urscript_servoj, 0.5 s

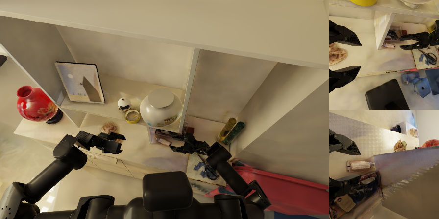R joints -9 -42 29 -112 -21 31 34, 430 -63 75, 36 74 -57, 90 -44 0, 52. L joints 13 82 17 -138 12 21 -67, 359 225 255, 19 -42 -89, -90 29 -33, 55. Camera 12 -1 1268, 49 -1 -87, -2 -100 0
servoj([-0.1603, -0.7406, 0.5088, -1.9605, -0.3590, 0.5380, 0.5885]) # right
rq_move(125) # right
servoj([0.2260, 1.4301, 0.2930, -2.4108, 0.2122, 0.3583, -1.1654]) # left
rq_move(120) # left

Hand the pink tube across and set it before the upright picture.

servoj([-0.2118, -0.6812, 0.5612, -1.8811, -0.3194, 0.5182, 0.5967]) # right
rq_move(123) # right
rq_move(119) # left
